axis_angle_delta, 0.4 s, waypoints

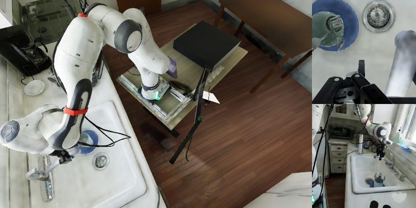R 608 55 143, -3 -1 -100, 23 97 -2, 61. Camera 408 464 904, -34 -34 -87, -71 71 0

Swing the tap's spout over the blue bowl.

position: -1.0 -6.7 0.3; rotation: 0.04 -0.07 1.00 20.7
